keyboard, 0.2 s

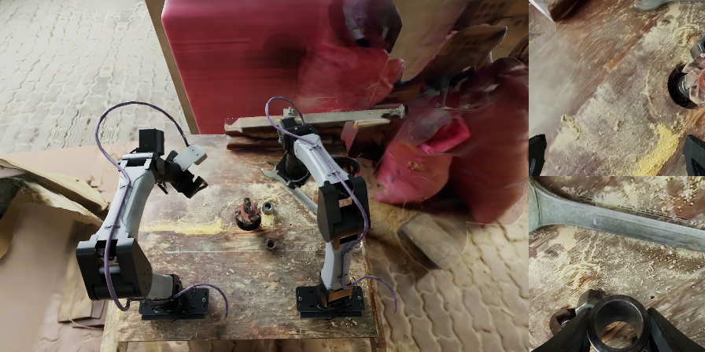R 101 844 451, 2 100 -1, 81 -2 -58, 35. L -207 773 435, 42 83 37, 68 -2 -73, 90. Camera 977, 1 87 49, 100 -1 0

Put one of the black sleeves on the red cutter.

R> a11 r10 s6 i6 q5 l3 x35
